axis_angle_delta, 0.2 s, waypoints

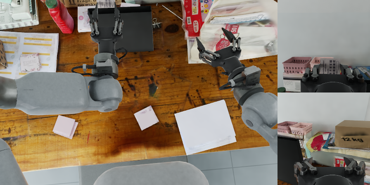R 510 -283 322, 89 25 -37, 27 -96 0, 87. L 623 26 349, 100 -6 -5, -6 -100 0, 54. Camera 98 -23 1314, 24 -2 -97, -10 -100 0

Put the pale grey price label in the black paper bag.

right position: 0.0 0.0 0.0; rotation: -0.49 0.83 -0.28 0.1; gripper: 8.7
left position: 0.0 -0.1 -0.6; rotation: -0.86 0.50 -0.09 0.2; gripper: 4.8
